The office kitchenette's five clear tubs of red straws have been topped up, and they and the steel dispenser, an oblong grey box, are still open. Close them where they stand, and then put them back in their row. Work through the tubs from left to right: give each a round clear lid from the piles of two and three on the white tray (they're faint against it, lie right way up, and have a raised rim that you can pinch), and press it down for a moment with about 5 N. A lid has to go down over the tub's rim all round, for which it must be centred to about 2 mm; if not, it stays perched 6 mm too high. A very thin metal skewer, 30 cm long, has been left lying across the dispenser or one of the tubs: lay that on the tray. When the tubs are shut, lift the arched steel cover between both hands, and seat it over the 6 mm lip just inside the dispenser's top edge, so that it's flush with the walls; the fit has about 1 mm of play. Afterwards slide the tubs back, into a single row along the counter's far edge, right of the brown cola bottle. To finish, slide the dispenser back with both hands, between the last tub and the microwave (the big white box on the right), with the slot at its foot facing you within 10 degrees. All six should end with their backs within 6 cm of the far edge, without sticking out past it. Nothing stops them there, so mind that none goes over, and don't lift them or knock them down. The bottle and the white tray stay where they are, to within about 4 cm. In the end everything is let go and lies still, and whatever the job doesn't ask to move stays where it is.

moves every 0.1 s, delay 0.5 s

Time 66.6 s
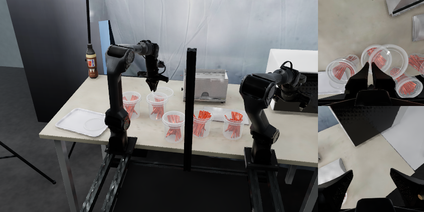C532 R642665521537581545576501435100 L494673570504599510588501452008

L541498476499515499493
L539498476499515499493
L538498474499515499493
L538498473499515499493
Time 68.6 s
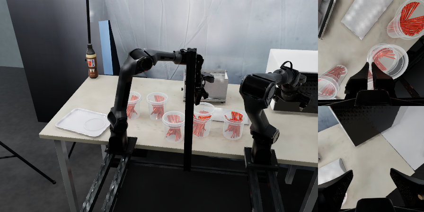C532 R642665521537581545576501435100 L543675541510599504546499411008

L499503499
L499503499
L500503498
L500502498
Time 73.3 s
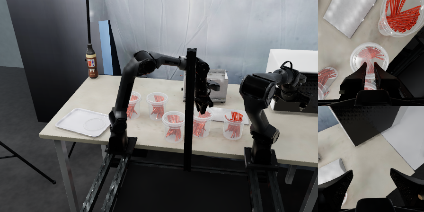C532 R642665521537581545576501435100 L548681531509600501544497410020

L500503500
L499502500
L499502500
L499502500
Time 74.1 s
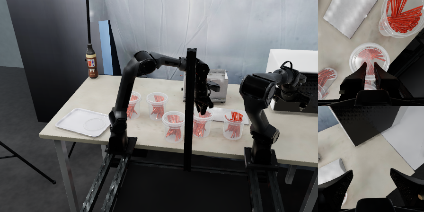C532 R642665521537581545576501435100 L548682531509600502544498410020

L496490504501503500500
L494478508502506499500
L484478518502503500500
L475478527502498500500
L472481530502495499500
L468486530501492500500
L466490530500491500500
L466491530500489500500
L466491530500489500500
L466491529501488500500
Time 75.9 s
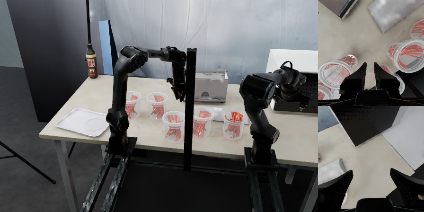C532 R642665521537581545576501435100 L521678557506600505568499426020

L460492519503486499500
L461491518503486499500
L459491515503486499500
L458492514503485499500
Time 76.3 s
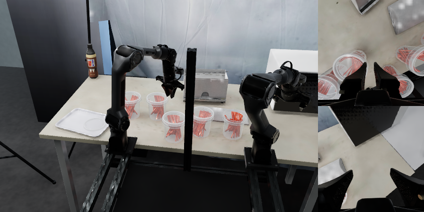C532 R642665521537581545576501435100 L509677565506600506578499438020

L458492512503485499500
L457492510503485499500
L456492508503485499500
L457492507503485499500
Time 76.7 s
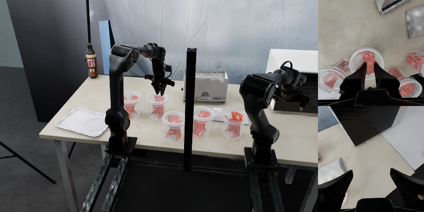C532 R642665521537581545576501435100 L496677571505600508587500451020

L457492504504484499500
L456492502504484499500
L456493500504484499500
L456493498504484500500
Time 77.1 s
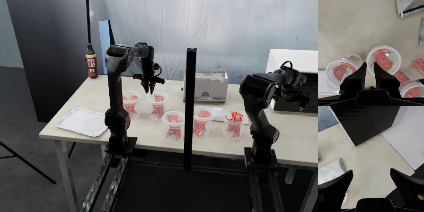C532 R642665521537581545576501435100 L482677574503599509594500467020

L456493496504484500500
L457492495504484500500
L457492492504484500500
L457493489505483500500
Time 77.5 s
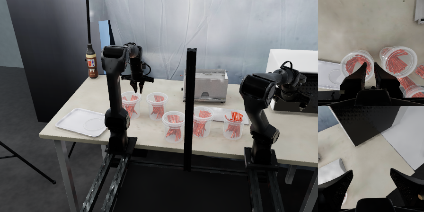C532 R642665521537581545576501435100 L468677574502599512599500484020

L460493488504484501500
L460493486504483501500
L460493484504483501500
L463493484505484501500
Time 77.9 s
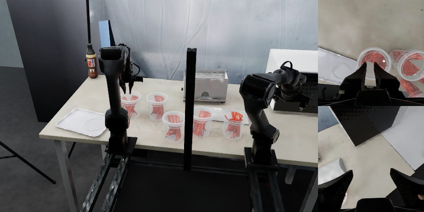C532 R642665521537581545576501435100 L454677572500599514600500502020

L464493481505483502500
L464494479505483502500
L467494480504484502500
L468498478504484502500
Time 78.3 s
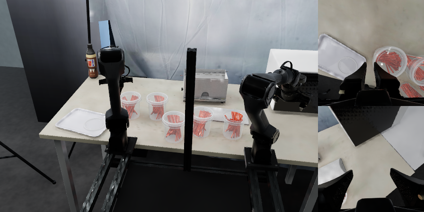C532 R642665521537581545576501435100 L441677567497599516598500521020

L468502475504483502500
L471504477504484503500
L473509477504485503500
L474514477505485503500
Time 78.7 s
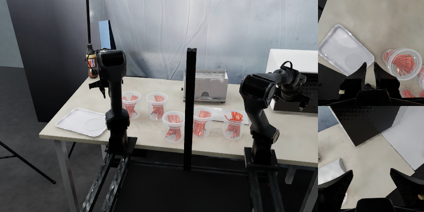C532 R642665521537581545576501435100 L429677560492598518592500540020

L475518477505485503500
L477522478504486503500
L480524480504488504500
L482524482503489504500
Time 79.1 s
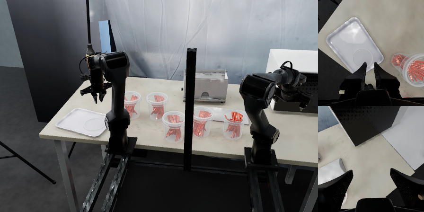C532 R642665521537581545576501435100 L420680552488598518583500555020

L487517488502492503500
L489515490502493502500
L491514491502494502500
L492514492502495501500
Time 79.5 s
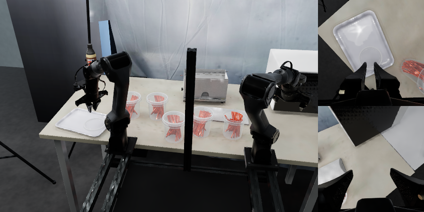C532 R642665521537581545576501435100 L414689544483597519573500568020

L492511493501496501500
L493509495501496501500
L494507496501497501500
L494506496
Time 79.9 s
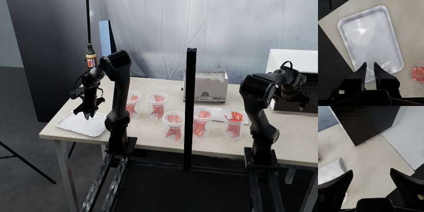C532 R642665521537581545576501435100 L411696540479596519567500574020

L494505496501498501500
L495505496500498501500
L496505497500498501500
L496503498
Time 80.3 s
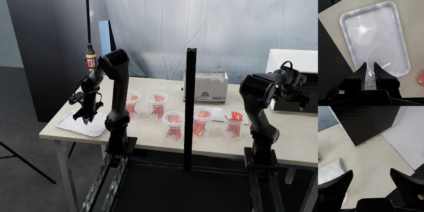C532 R642665521537581545576501435100 L409700537478596519564500577020

L496500499
L497499499
L497499500
L498498500
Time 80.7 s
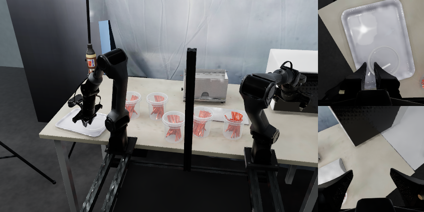C532 R642665521537581545576501435100 L408702536477596519562500578020

L498498500
L498498500
L498498500
L498498500
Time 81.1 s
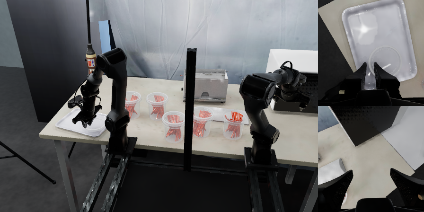C532 R642665521537581545576501435100 L408703536477596518562500579020

L498498501
L499498501
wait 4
L499503500
L499506501
L499506501
L499509501
L499510501
L500510501
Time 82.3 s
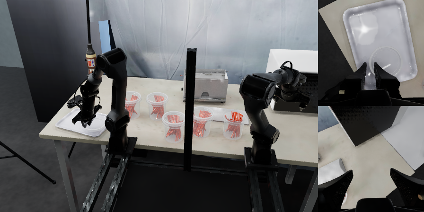C532 R642665521537581545576501435100 L408703536477596518561500579020

L502511500
L503512499
L503512498
L503510498
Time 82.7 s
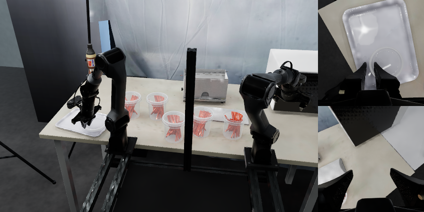C532 R642665521537581545576501435100 L407704536476595519562500579020

L503509499
L503509499
L503510498
L504510498
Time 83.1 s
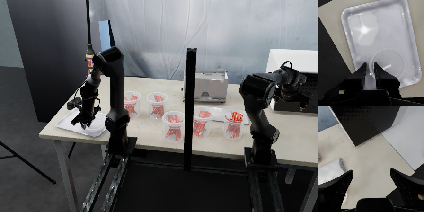C532 R642665521537581545576501435100 L406706537476595519562500579020

L504509498
L506508497
L500500500500500500500
hold
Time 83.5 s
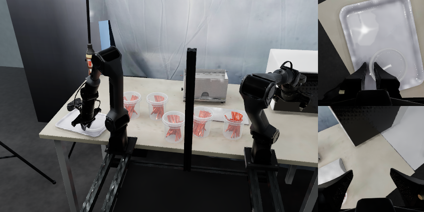C532 R642665521537581545576501435100 L406707537475595519562500579020

hold
hold
L501501499500500500480
L501500500500500500480
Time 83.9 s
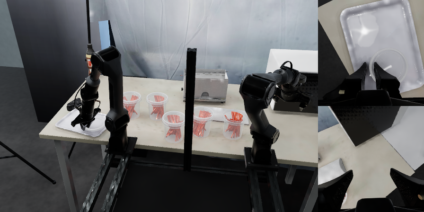C532 R642665521537581545576501435100 L405707537474595520561500579020

L501501499500500500491
L501501499499500499493
L501501499500500499493
L501501499500500499493
L502478505499502499493
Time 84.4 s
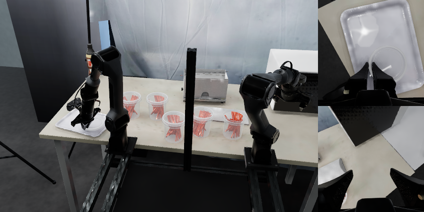C532 R642665521537581545576501435100 L405707537474594520561500579008

L504455511499504499493
L507437520499508499493
L510432527499511498493
L517436536499515498493
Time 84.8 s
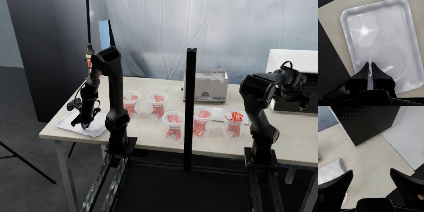C532 R642665521537581545576501435100 L405707537474595520562500579008

L524442542499518497493
L529459542499518497493
L530473539499517498493
L529484537499516498493
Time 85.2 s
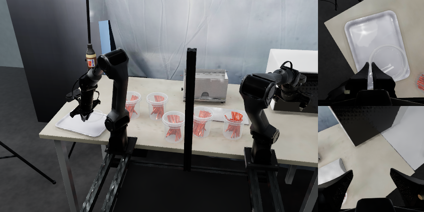C532 R642665521537581545576501435100 L406691542476595519566501575008

L521491526499512498493
L522494527499512498493
L525497530499513498493
L530498535499516498493
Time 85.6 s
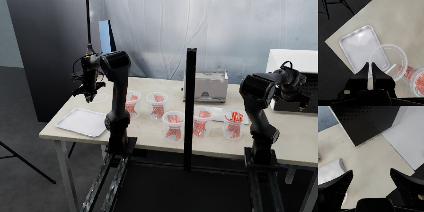C532 R642665521537581545576501435100 L413676555482596522580501560008

L523498526499512499493
L525498525499512499493
L529498526499513499493
L534498530499515499493
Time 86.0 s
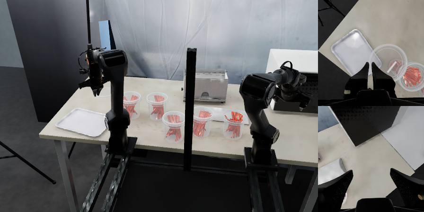C532 R642665521537581545576501435100 L421674564487597522587501549008

L527498524500512499493
L530498521500512499493
L534498521500513499493
L540498524499515499493
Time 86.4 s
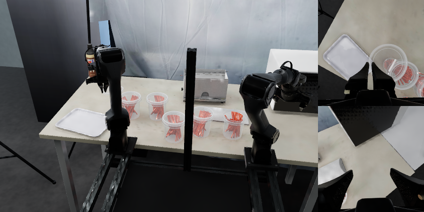C532 R642665521537581545576501435100 L429674572491597522593501536008

L532498520499512499493
L534498518500512499493
L537498516500512499493
L543498518500514499493
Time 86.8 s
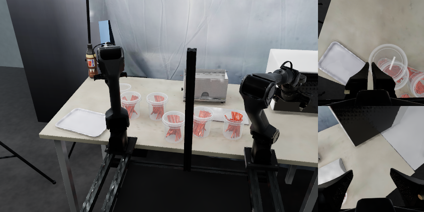C532 R642665521537581545576501435100 L438674579494597522597501522008

L535498514500511499493
L536498513500511499493
L539498512500512499493
L545498512500514499493
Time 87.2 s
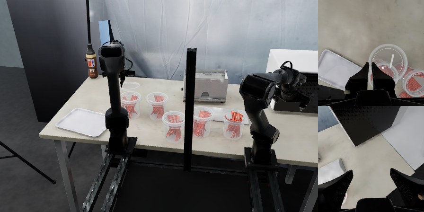C532 R642665521537581545576501435100 L449674585497598522600501509008

L537499509500511499493
L538499507500511499493
L541498506500512498493
L547498506500513498493
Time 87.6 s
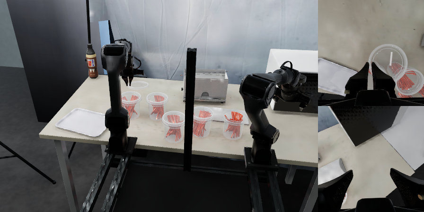C532 R642665521537581545576501435100 L460674590500598521600501496008

L538498504500511499493
L538498502500511499493
L541498500500512499493
L547498499501513499493
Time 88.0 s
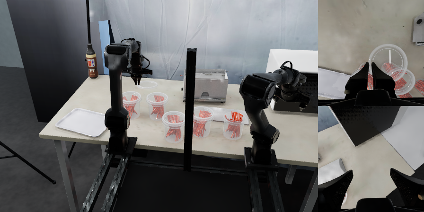C532 R642665521537581545576501435100 L472674592502598521599501484008

L539498499501511499493
L538498497501510498493
L541498496500511498493
L546497494500512498493
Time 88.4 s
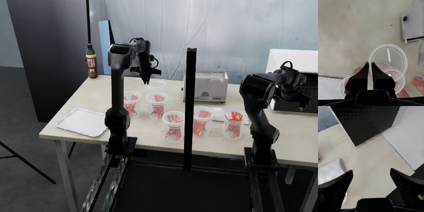C532 R642665521537581545576501435100 L484674593505598520596501472008

L539497495500510499493
L538498492501510499493
L540498490501511499493
L545498489501512498493
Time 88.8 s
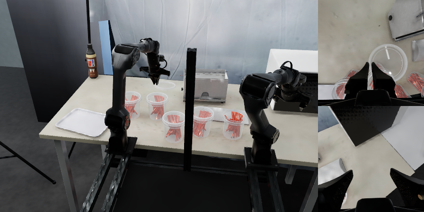C532 R642665521537581545576501435100 L497674592508598520592500461008

L537498491501510498493
L536498489501510498493
L539497486501510499493
L544497484501511498493
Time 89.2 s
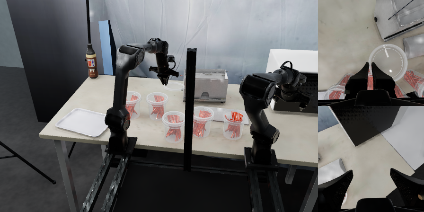C532 R642665521537581545576501435100 L509674590511598519587500451008

L536497486500510498493
L534498484500510498493
L536498481501510498493
L541497479501511498493
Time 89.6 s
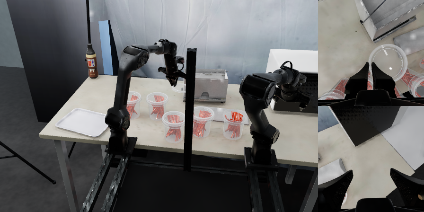C532 R642665521537581545576501435100 L520674586514597519581500442008

L535497482501510498493
L534497481501509498493
L535498477501510498493
L538497474501511498493
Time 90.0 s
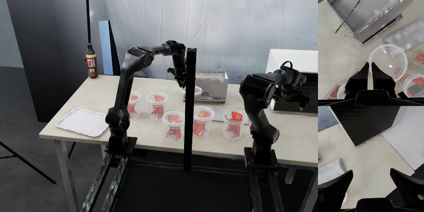C532 R642665521537581545576501435100 L531674581516597518575500433008

L532497478501509498493
L531497477501509498493
L532497474500509497493
L535497471501510497493
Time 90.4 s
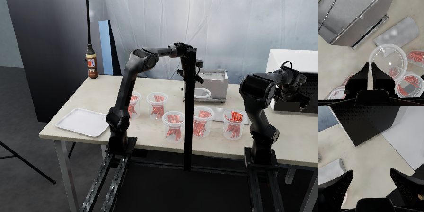C532 R642665521537581545576501435100 L542674575519597517567500426008

L530497475500509497493
L530497474500509497493
L531497472501510497493
L534497469501510497493
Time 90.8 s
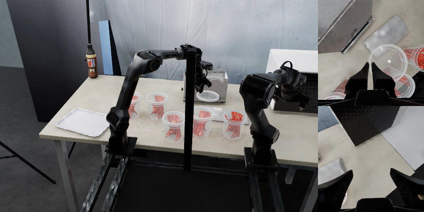C532 R642665521537581545576501435100 L552674568522596516559500419008

L528497473501509498493
L529497473501509498493
L530497471501509498493
L533497469501510497493
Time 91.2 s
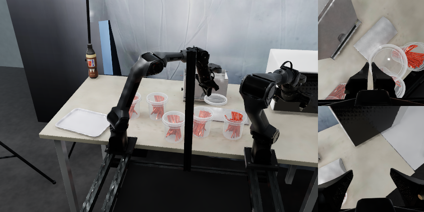C532 R642665521537581545576501435100 L561674560525596515552499414008

L527497474500508498493
L524498476500507498493
L521499478499506498493
L519499479499505498493
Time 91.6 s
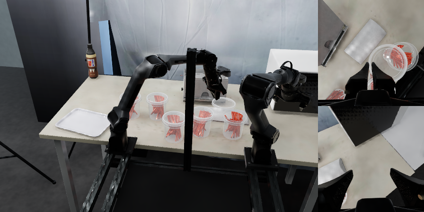C532 R642665521537581545576501435100 L571674551528595513543500410008

L518499481499505499493
L516498483499504499493
L513498485499504499493
L508497489499503499493
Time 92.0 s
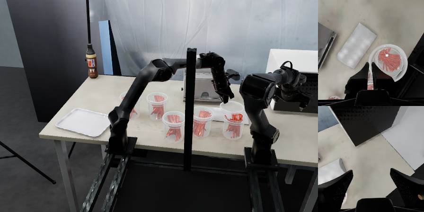C532 R642665521537581545576501435100 L579674543530595511536500407008

L505499494
L503501499
L502502501
L502503502
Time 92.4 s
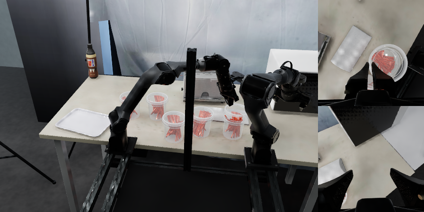C532 R642665521537581545576501435100 L583675538531595510531499405008

L502504503
L503504503
L503503502
L503502501
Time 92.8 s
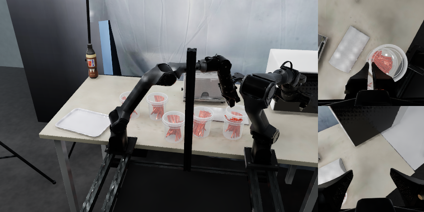C532 R642665521537581545576501435100 L584676538531595509531499405008

L504500500
L504499500
L504498500
L504498500
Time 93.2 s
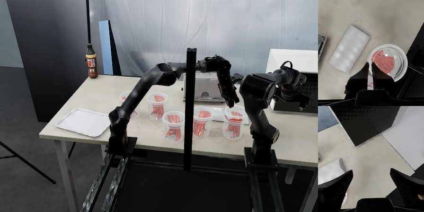C532 R642665521537581545576501435100 L583677539530595509531499405008

L503498500
L502499500
hold
hold
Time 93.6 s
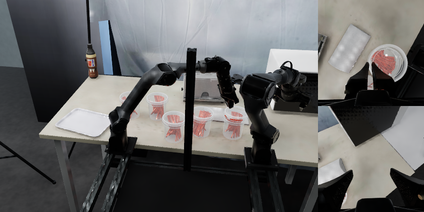C532 R642665521537581545576501435100 L583678539530595508530499405008

hold
hold
L497496495
L493493491
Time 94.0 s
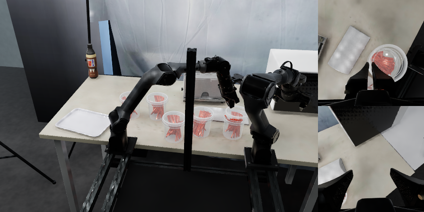C532 R642665521537581545576501435100 L584677539532594508530498405008

L494494493
L497494497
L500497500
L500499500
L500499500
L500498500
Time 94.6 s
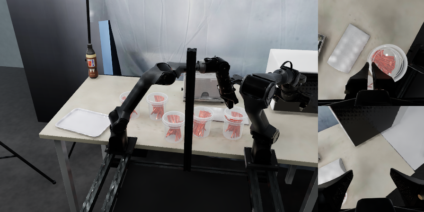C532 R642665521537581545576501435100 L582678538530595508530498405008

L501496500
L501494500
L501494500
L501494500
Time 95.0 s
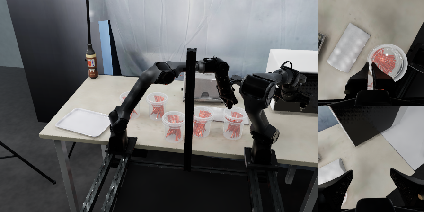C532 R642665521537581545576501435100 L582679538531595508530498405008

L501494500
L500494500
L500495500
L500497500
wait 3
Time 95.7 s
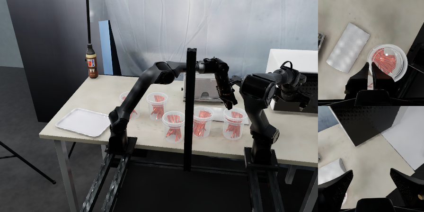C532 R642665521537581545576501435100 L582679538531595508530498405008

L501501501
L501502503
L501503503
L501505503
